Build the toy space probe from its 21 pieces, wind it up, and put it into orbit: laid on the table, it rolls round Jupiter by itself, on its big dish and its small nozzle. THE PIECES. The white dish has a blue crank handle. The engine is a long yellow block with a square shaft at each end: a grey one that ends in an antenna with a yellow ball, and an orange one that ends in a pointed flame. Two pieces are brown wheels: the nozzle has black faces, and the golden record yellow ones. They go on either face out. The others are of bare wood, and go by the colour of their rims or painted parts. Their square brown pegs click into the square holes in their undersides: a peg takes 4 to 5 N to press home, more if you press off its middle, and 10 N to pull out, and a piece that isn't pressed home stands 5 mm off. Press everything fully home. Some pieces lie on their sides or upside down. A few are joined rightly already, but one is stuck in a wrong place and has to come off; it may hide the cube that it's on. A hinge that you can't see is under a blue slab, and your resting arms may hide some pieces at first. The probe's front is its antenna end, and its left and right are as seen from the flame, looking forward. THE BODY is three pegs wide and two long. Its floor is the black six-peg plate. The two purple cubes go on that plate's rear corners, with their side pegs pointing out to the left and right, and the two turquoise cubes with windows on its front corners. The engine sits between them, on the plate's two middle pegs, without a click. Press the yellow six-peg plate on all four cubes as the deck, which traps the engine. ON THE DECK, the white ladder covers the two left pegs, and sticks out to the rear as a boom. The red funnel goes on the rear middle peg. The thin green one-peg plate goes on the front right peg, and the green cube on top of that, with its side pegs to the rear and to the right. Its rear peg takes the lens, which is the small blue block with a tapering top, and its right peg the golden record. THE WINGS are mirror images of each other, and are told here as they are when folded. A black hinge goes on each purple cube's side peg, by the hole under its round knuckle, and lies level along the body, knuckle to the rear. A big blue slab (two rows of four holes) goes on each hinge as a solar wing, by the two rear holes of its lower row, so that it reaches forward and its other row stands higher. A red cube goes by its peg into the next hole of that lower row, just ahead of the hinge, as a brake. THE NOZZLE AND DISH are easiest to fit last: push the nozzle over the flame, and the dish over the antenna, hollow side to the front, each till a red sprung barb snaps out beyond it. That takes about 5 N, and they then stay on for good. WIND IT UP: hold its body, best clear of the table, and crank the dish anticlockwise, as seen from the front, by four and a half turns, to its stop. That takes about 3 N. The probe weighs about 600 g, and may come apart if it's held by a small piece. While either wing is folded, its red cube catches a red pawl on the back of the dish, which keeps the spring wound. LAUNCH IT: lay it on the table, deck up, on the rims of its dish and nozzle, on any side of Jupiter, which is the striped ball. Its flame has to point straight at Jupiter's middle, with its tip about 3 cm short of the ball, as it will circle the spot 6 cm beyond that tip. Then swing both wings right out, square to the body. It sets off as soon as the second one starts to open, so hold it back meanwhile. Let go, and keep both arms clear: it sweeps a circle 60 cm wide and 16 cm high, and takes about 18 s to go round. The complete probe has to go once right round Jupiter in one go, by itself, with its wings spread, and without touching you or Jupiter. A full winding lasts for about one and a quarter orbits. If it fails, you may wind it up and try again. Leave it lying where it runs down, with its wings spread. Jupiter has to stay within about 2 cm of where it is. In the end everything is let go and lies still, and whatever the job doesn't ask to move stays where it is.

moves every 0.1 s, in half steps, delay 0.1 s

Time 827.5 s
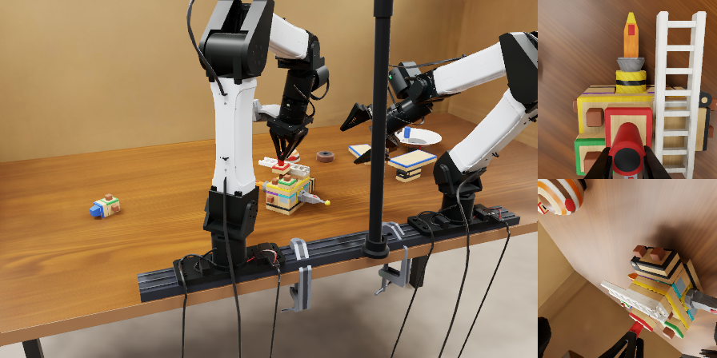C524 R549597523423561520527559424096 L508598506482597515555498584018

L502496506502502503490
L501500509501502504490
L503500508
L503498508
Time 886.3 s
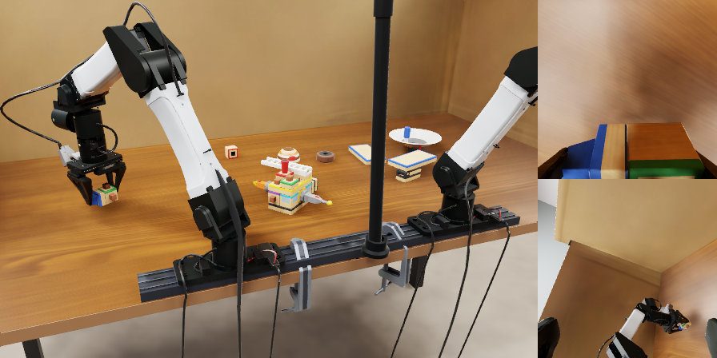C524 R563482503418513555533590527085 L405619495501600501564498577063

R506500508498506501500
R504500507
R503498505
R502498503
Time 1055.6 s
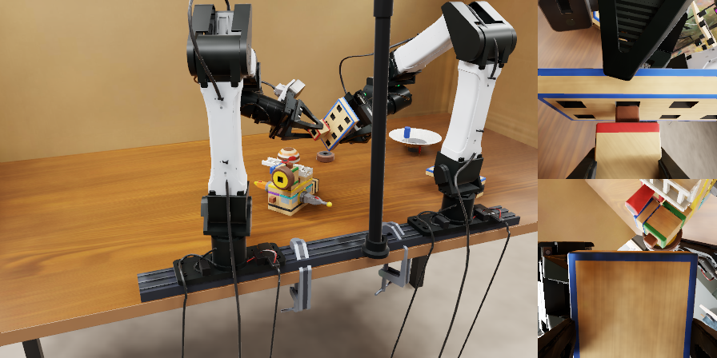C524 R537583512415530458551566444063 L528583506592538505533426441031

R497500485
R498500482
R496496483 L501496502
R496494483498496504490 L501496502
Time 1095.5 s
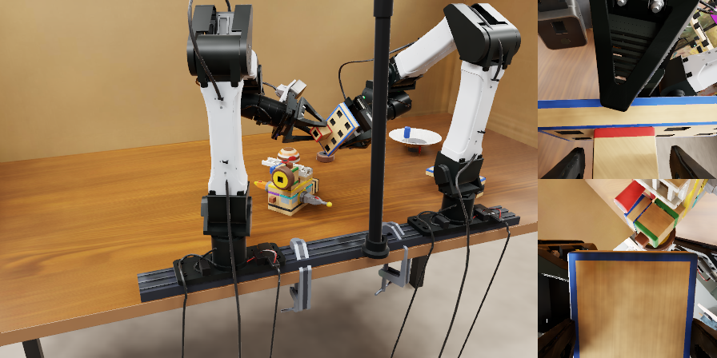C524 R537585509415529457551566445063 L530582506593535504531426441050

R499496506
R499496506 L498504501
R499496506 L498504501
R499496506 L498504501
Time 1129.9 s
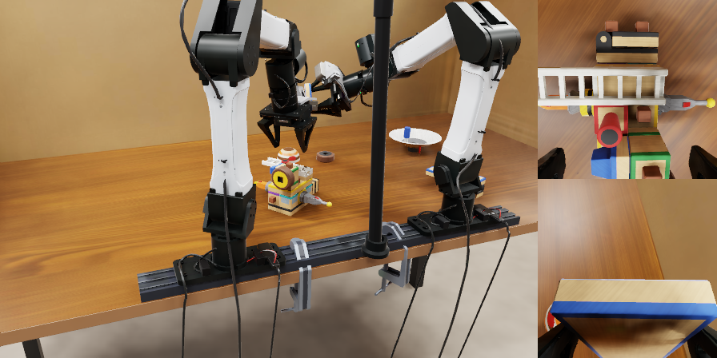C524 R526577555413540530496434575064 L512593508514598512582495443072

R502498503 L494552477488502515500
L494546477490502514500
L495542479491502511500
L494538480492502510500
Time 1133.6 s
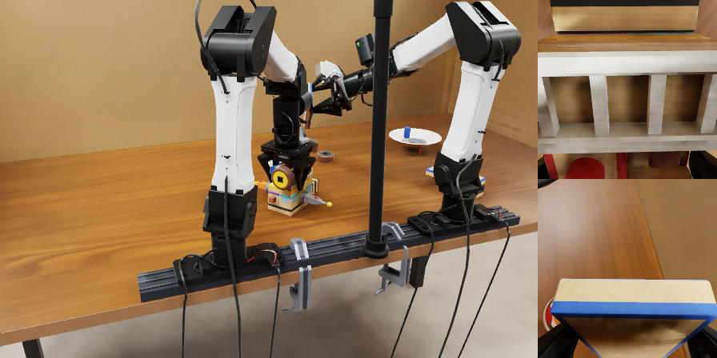C524 R527577556414540531497434575063 L510614502502600500581498441072

L499506496
L499506496
L499506496
L499504496
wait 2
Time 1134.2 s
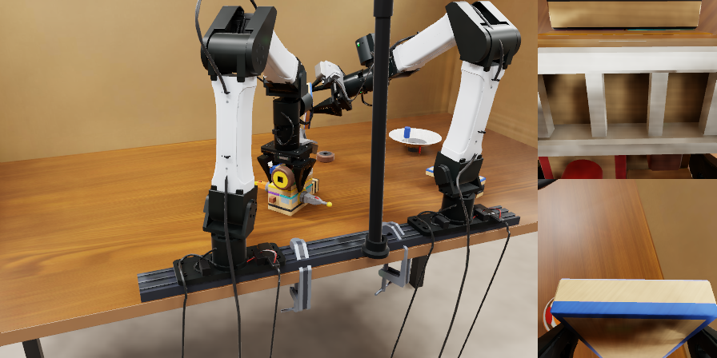C524 R527577556414540531497434575063 L510615502501600499581499442072

hold
L499500498500502500460
L500500500500502500460
L500500500500502500460
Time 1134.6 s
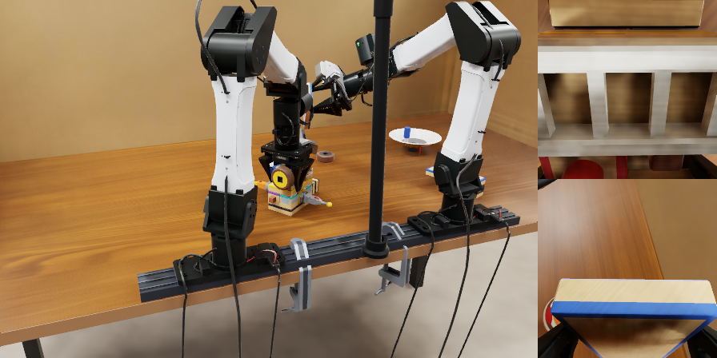C524 R527577556414540531497434575063 L510615502501600499581499442063

L502500499500500500460
L502500499500500500460
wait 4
L500494500
L500488500
L498470501500504500490
L497454502501506497490
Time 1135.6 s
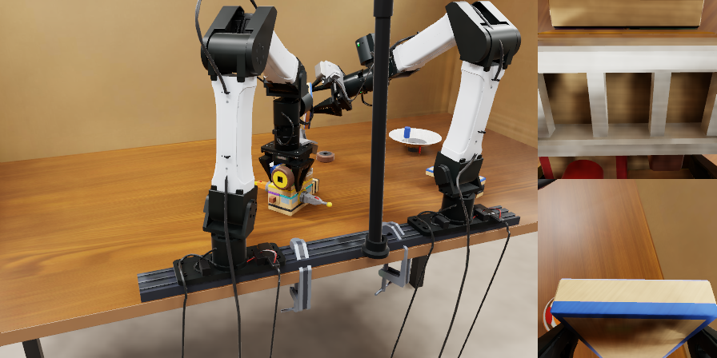C524 R527577556414540531497434575063 L510615502501600499581499442063

R501490494499500503490 L490444507501516494490
R504478488501500504490 L486436519505526487490
R508456473501500509490 L483436528509534482490
R510440462499500513490 L480438531511538478490
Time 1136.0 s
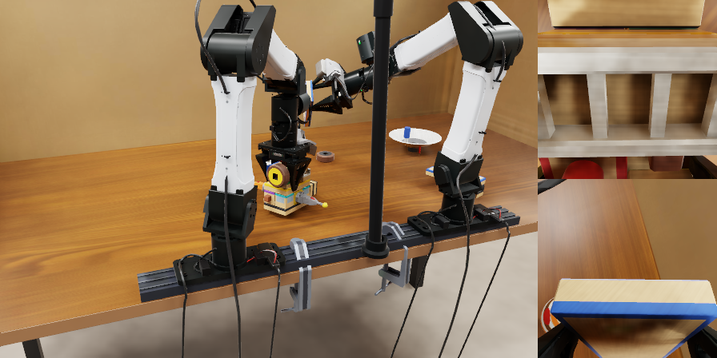C524 R527574555414539532497433574063 L507612499499600492577496436063

R510442457497500514490 L485442527513538477490
R510450447490498514490 L488444525514538474490
R509460438486496515490 L491444526514536474490
R506460431482494517490 L490442524516536474490
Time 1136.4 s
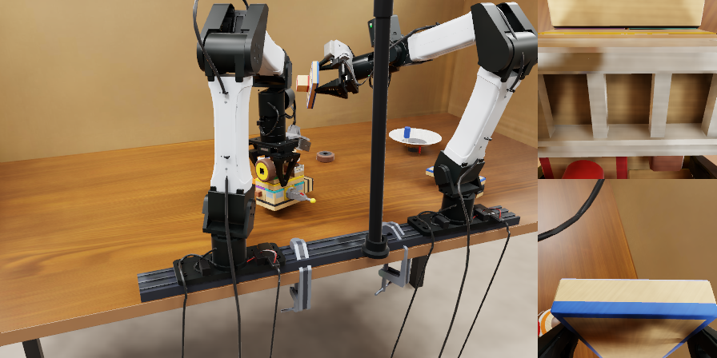C524 R530562551412532535503430571063 L503610499503599490567491426063

R502480443482494512490 L497446524516530477490
R502494436472492512490 L494444523518530476490
R501504427465490512490 L491442523518532473490
R501498417464488515490 L489442522518534473490
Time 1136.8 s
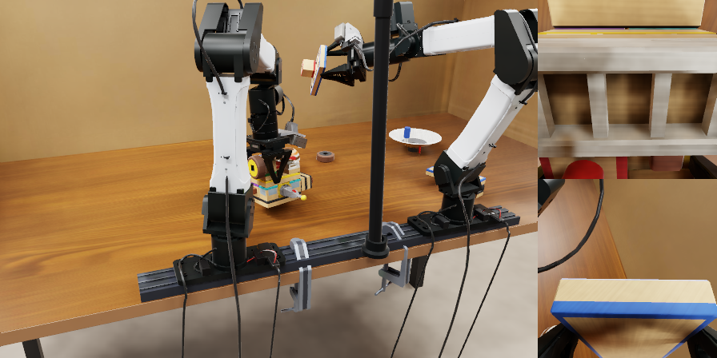C524 R533552543410525535509431572063 L500609499508599488555486418063

R501496410455486516490 L486438522523540470490
R499504406445484515490 L485436520525546466490
R497518410437484514490 L481432518527550465490
R496526416433484512490 L482430520531552464490
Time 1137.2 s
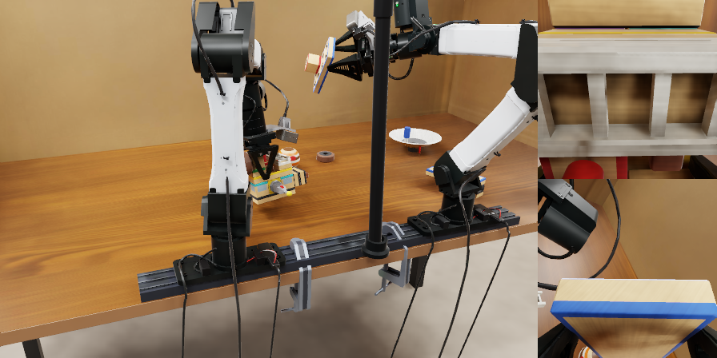C524 R535545529406520528513445583063 L494606499516598487538482409063

R494534424431484508490 L485430520536554464490
R493538430430484507490 L486430519539554464490
R492540435428486505490 L488430518540550466490
R492542438429486502490 L491432518541546467490
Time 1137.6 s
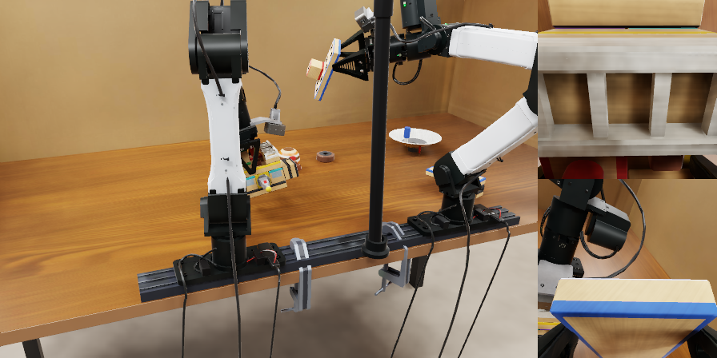C524 R536545518404520518512470595063 L489602499526596489514485402063

R491544441430486500490 L496438519537536472490
R492544445428486498490 L504442519533526478490
R493546447429486495490 L509448520526516482490
R492546450429486495490 L511450519523510484490
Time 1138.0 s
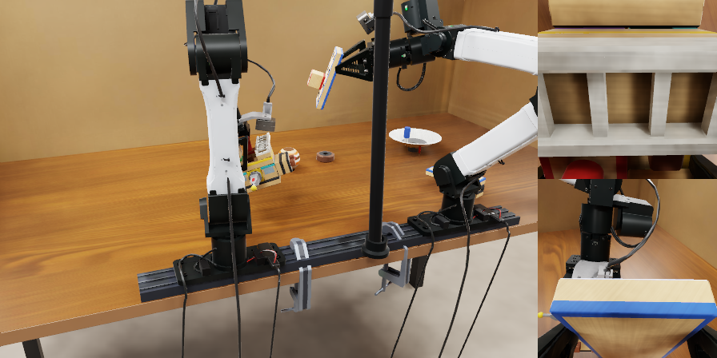C524 R537547511403522509509499600063 L487599499532594491497492400063

R492546450431488494490 L511452519520504487490
R492546452429488492490 L508454519518502488490
R493546454430488490490 L508454519518500488490
R492546457429488488490 L508454519518498488490
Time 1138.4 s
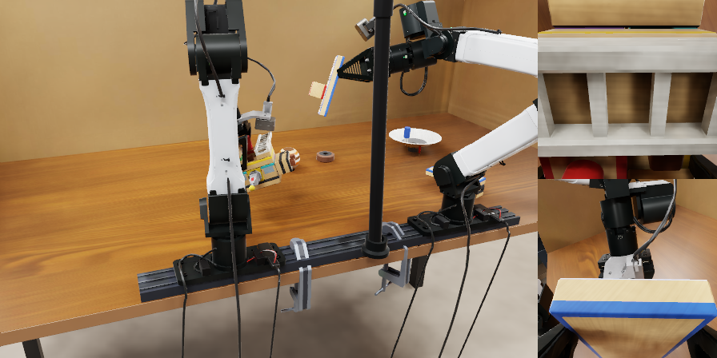C524 R537550506403524501506524597063 L487599499533594492493493400063

R492548460431488487490 L508456519518498488490
R490548461431488487490 L508456519518498488490
R490550463431490484490 L508456519518498488490
R491550465430490482490 L508456519518498488490
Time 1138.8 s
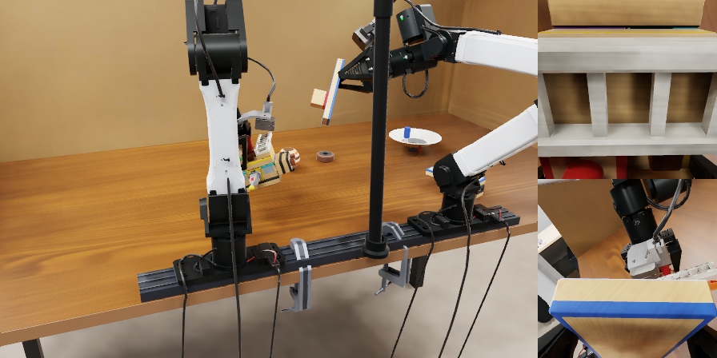C524 R537552500404526491506552585063 L487599499533594492493494400063

R489552469429490481490 L508454519518498488490
R490554471430490480490 L510460515515500490490
R488554472430490480490 L510476510509500492490
R488554475432490478490 L508486504504500492490
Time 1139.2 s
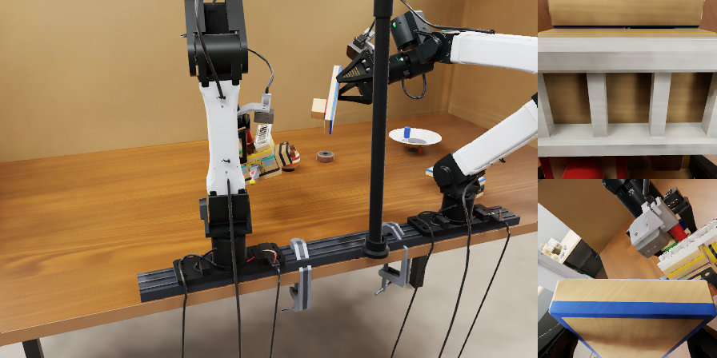C524 R536556498406529483509571570063 L487595501535594497493500400063

R486556476434492477490 L508488504503500493490
R487556477433492476490 L505488504504500495490
R485560481433492476490 L505488504504500495490
R484560484434492475490 L506488505504500495490
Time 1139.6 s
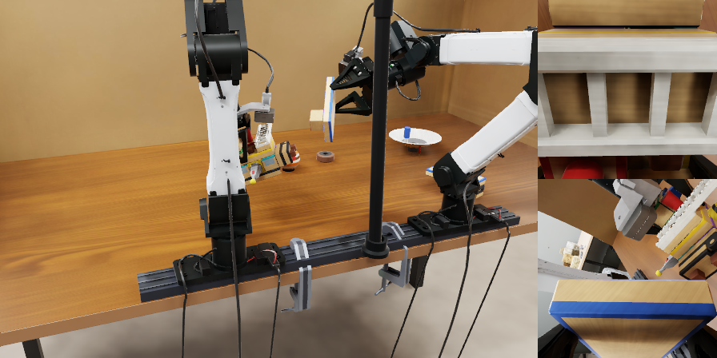C524 R534562497409532473517588545063 L487595501535593497493500400063

R483564485436492473490 L506488505504500495490
R482566488438494472490 L506488505504498495490
R487550485450494480490 L505488504504498495490
R489546483457494483490 L505488504504498495490
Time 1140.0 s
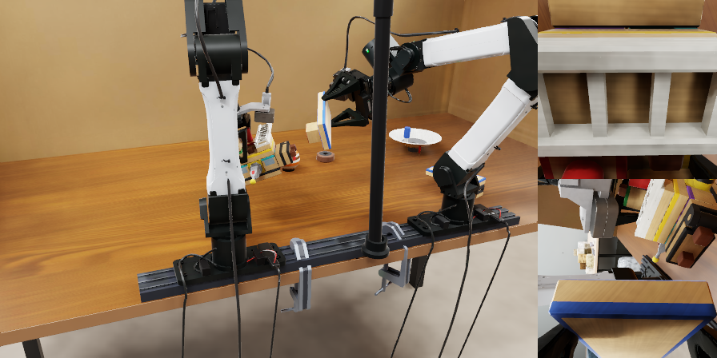C524 R531569499412534466528593523063 L487595501535593497493500400063

R488542482462492487490 L506488505504498495490
R486546483464492486490 L505488504504500495490
R488538482470492489490 L506488505504498495490
R488532479476492492490 L506488505504498495490
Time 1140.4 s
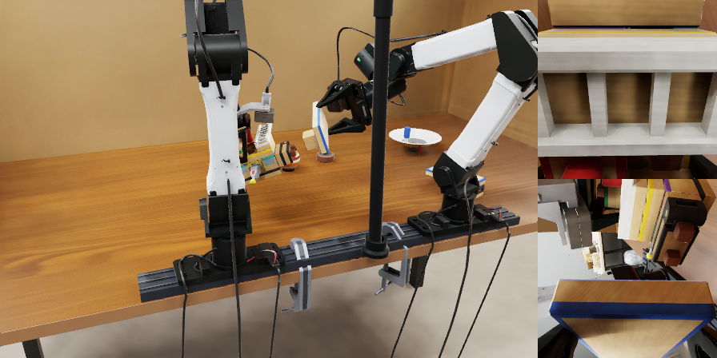C524 R529574499415535461535593508063 L487595501535593497493500400063

R485528478479492495490 L505488504504498495490
R485530478479494495490 L505488504504498495490
R487536477477494491490 L505488504504498495490
R494536477477494491490 L505488504504498495490
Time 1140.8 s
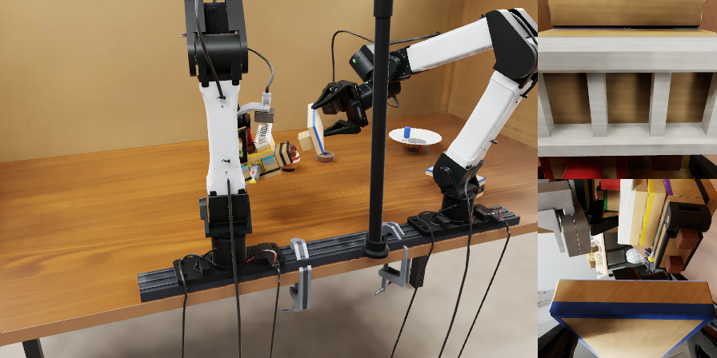C524 R526575500415534460535594506063 L487595501535593497493500400063

R494534477480494492490 L505488504504498495490
R493532478484494494490 L505488504504500495490
R494530477484494494490 L503490505
R500532478484494491490 L502494503
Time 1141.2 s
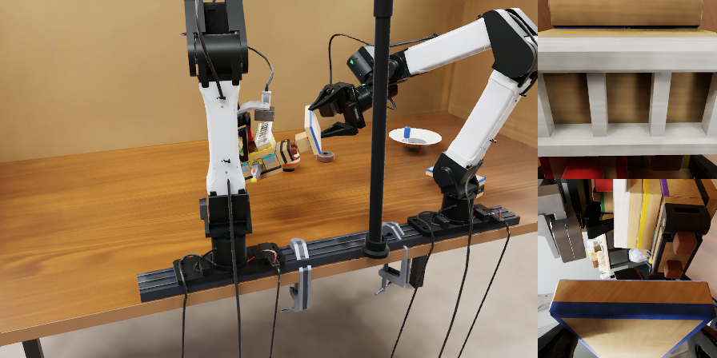C524 R525575499415533459535594504063 L488594501537593498493501400063

R501530480484494491490 L501496502
R501530480486494493490
R501530480486494493490
R501530480486494493490
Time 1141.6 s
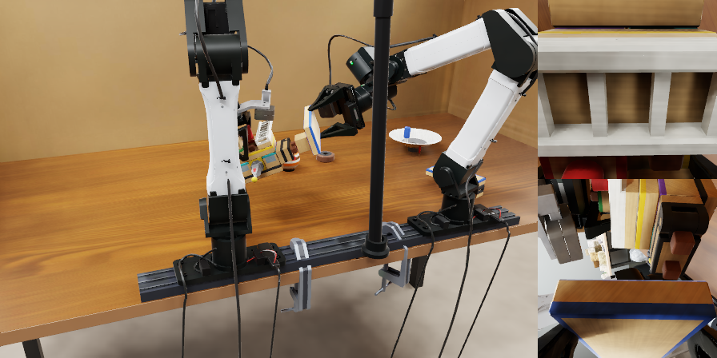C524 R525576499415533459535594503063 L488594501538593499494501400063

R501530480487494492490
R501530480487494492490
R501530480487494492490
R501530480487494492490
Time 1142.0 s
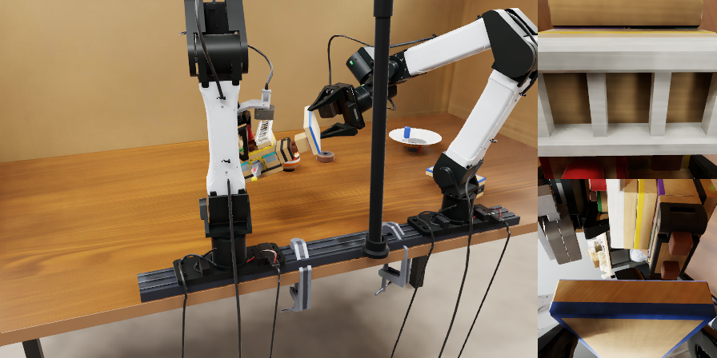C524 R525576499415533459536593503063 L488593501538593499493502400063

R501528480488494493490
R501530480487494492490
R501530480487494492490
R501536477484492491490
R504540473482492491490
R503544469480490489490
R504540471482490491490
R504534473483492492490
R504522481488494496490
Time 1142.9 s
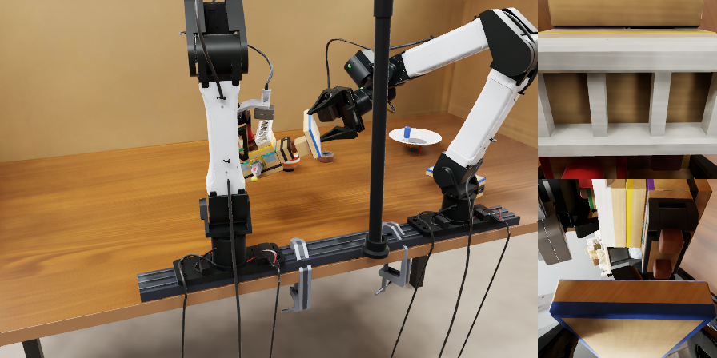C524 R525578498416534457537593501063 L488593501538593499493502400063

R501512487492496498490
R501510487493496497490
R501512487493496497490
R501510487493496497490
R501510487493496497490
R501510487493496497490
R501510487493496497490
R501510487493496497490
R501510487493496497490
R502510489493496497490
R502510492494496499490
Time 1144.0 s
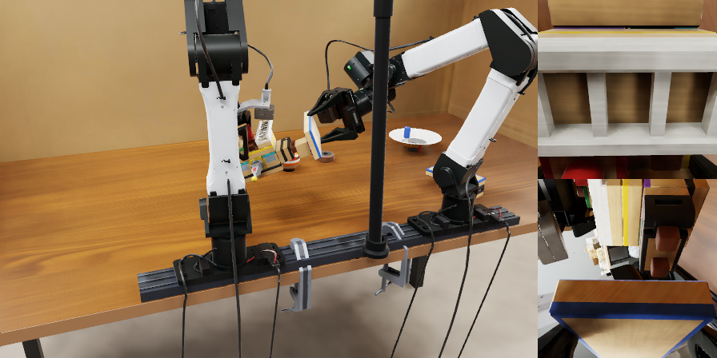C524 R525578498417534457538593500063 L488593501538593499493502400063

R500508493494498499490
R500508493
R501508494
R501508494
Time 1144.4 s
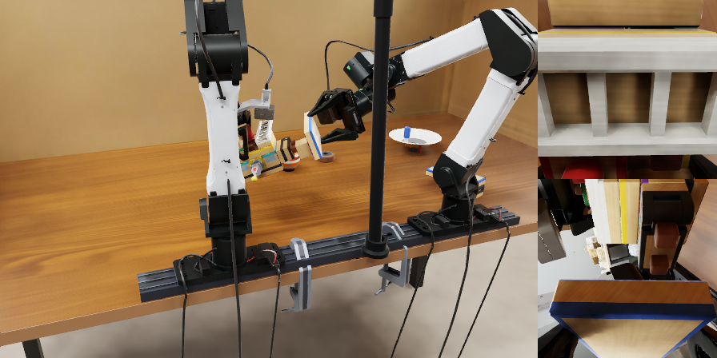C524 R525578497417534456538592500063 L488593501538593499493502400063

R501508494
R501508494
R501508494
R501508494
R499506496
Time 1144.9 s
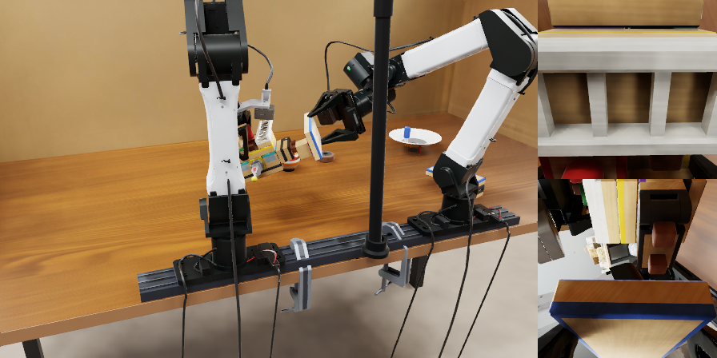C524 R525579497417534456539592499063 L488593501538593499493502400063

R501504497
hold
hold
hold
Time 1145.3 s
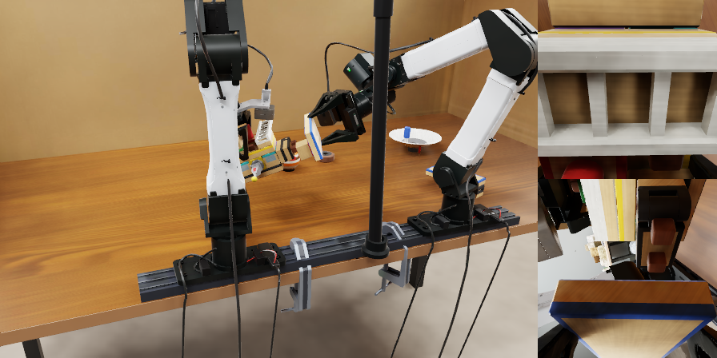C524 R525579497417534455538592498063 L488593501538593499493502400063

hold
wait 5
L501498502
L503494501498498504490
L504492499496498505490
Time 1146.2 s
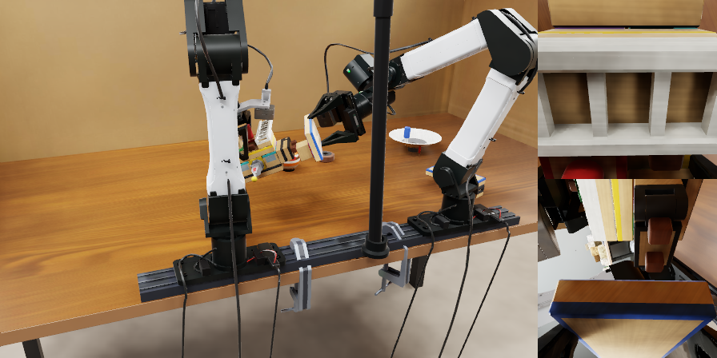C524 R525579496417534455539592498063 L488593501538593499493502400063

L509490499497498507490
L512492497496498508490
L519492496497500507490
L519492496497500507490
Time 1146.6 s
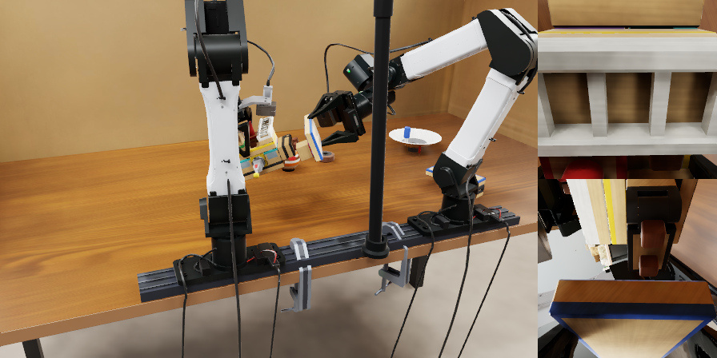C524 R525579496417534455539592498063 L489591501537593498495500400063

L513496498
L513498498
L515498497499500503490
L515498497
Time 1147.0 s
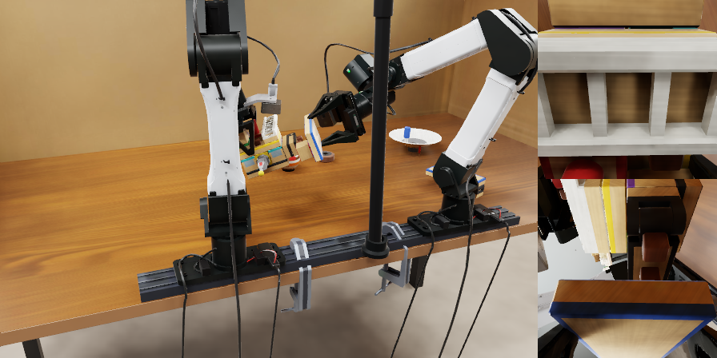C524 R525579496417534455539592498063 L491590501536593498495500400063

L517498496
L518498495500502500490
L518500495
L514502495
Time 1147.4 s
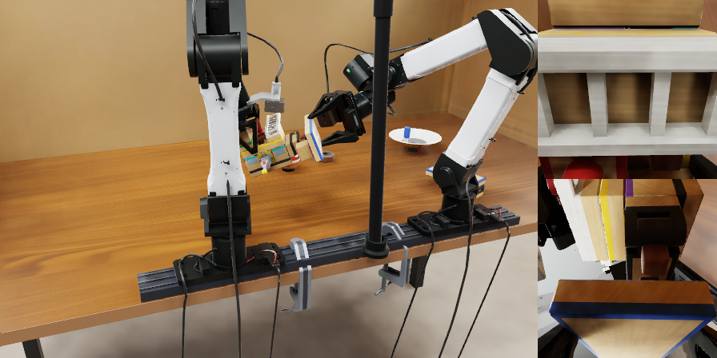C524 R525579496417534455539592498063 L493589500536593499495500400063

L512504497
L512506497
L512506497
L508506497
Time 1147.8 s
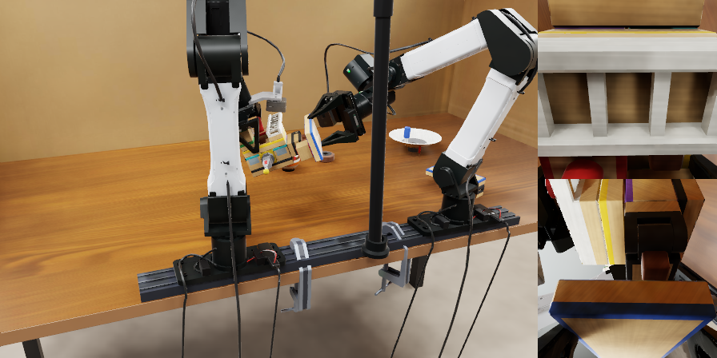C524 R525579496417534455539592498063 L494589500536593499495501400063

L505506497
L505506497
L505506497
L505506497
L505506497
L505506497
L504506495
L502506496
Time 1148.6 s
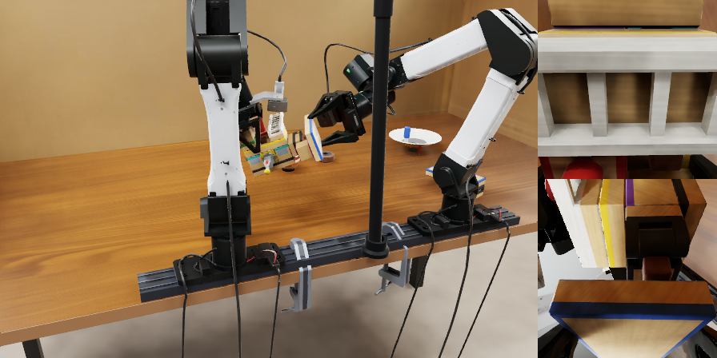C524 R525579496417534455539592498063 L494589500536593499494501400063

L502506496
L502506496497502499490
L502504496498504501490
L503504498
L504504499499504503490
L504504499
L504502499
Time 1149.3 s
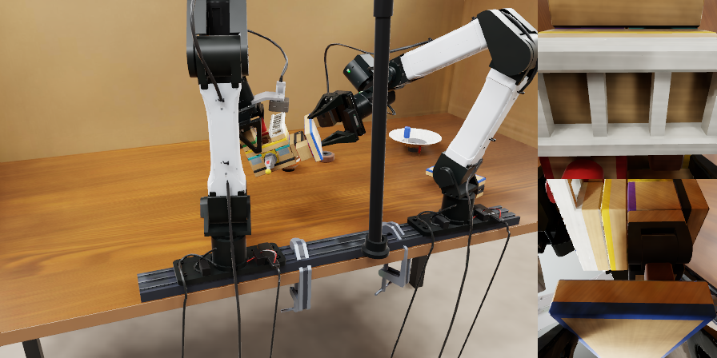C524 R525579496417534455539592498063 L495589500536593498493501400063

L503502498498500501490
L504502499
L504502499
L506500501499498498490
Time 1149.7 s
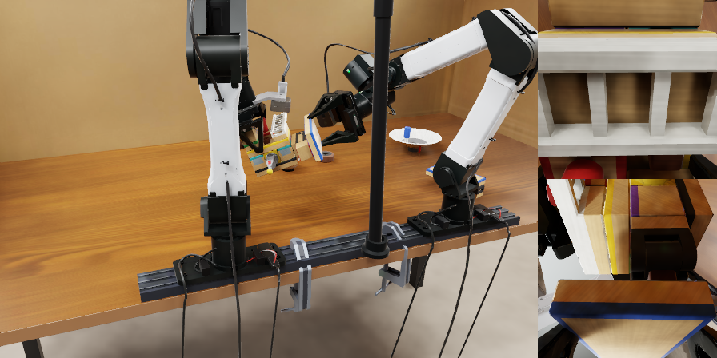C524 R525579496417534455539592498063 L496589500536593498493500400063

L507500500
L507500500
L507500500501500497490
L506500498
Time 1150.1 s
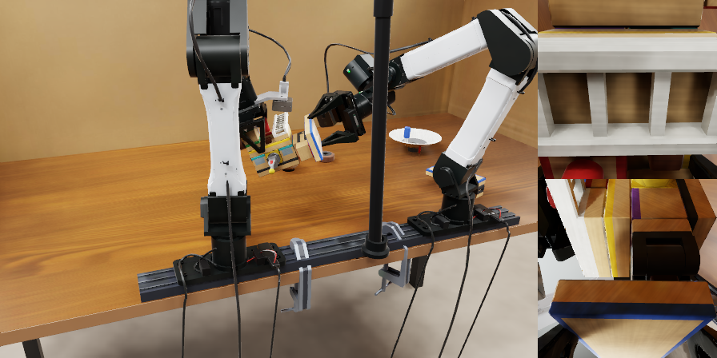C524 R525579496417534455539592498063 L497589499536593497493500400063

L504500499
L504500499
hold
L504500499
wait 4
R496502501
R494502502498502501490
R490508507501504502490 L527488496499502484490
R490510510503504498490 L552476494499504470490
R488514515507500496490 L575462493500506457490
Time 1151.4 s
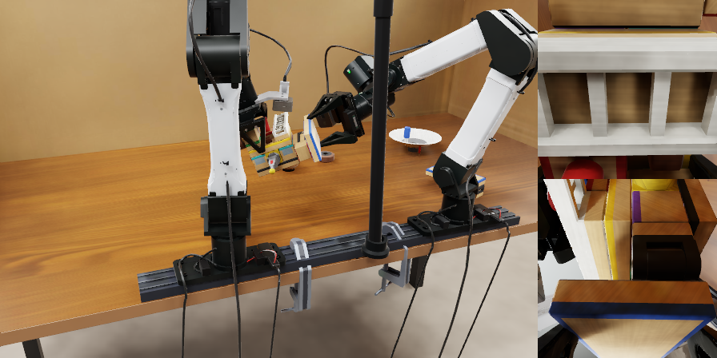C524 R525580497417532455537593498063 L497589500536593498494500400063

R485516520510498493490 L597448490499508442490
R484520526515506497490 L613434488500508432490
R484524530522514500490 L626420487500508422490
R487524528519516499490 L625422488503510423490
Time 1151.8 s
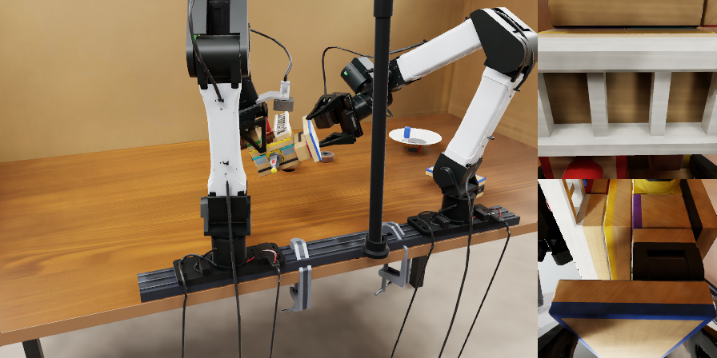C524 R524580497418531452537593498063 L498588499536593497495499400063

R489520527518516495490 L627420488504512420490
R489518527517514493490 L627420488502512421490
R487518528519514492490 L627420488502510421490
R487520528519514492490 L627420488502510421490
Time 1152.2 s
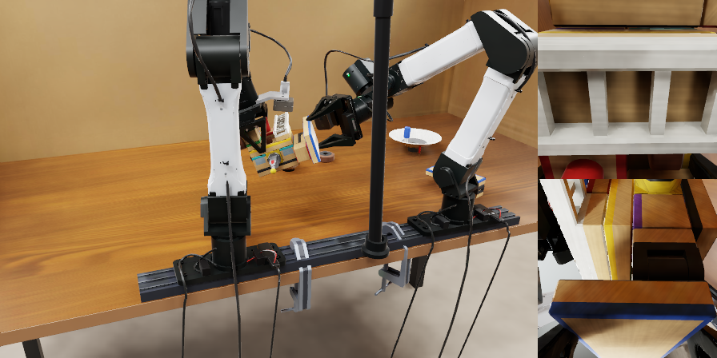C524 R524581497416529453534594498063 L497589499535593497495499400063

R487518528519514492490 L626420487502510421490
R487518528519514492490 L627420488502510421490
R489520530519514492490 L627422488502510421490
R489520530519514492490 L626422487502510421490
R487518528519514492490 L626420487502510421490
R487518528519514492490 L626422487502510421490
R489518530519514492490 L627422488502510421490
R489520530519514492490 L626422487502510421490
R500500500500500500490 L500500500500500500490
hold
L506498498
L506498498
L506498498
L506498498
L506498498
L506498498
L506498498
L507498500
L506498498
L506498498
L506498498
L506498498
L506498498
L506498498
L506498498
L506498498
L506498498
L506498498
L507498500
L504498499
L504498499
L504498499
L504498499
L504498499
L504498499
L504498499
L504498499
L504498499
L504498499
L504498499
L504498499
L504498499
L504498499
L504498499
L504498499
L504498499
L504498499
L504498499
R500500500500500500521 L504498499
R500500500500500500521 L504498499
R500500500500500500517
R503498493 L476508507501496512490
